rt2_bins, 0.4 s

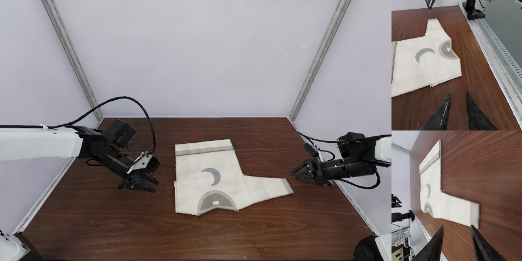R 275 -354 76, 29 66 -69, 10 -74 -67, 46. L 207 136 117, -18 -74 -65, -97 23 2, 26. Camera -79 6 575, 77 0 -63, 0 -100 0

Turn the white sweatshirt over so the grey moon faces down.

0 113 151 140 115 98 191 144 125 118 128 129 128 129 183
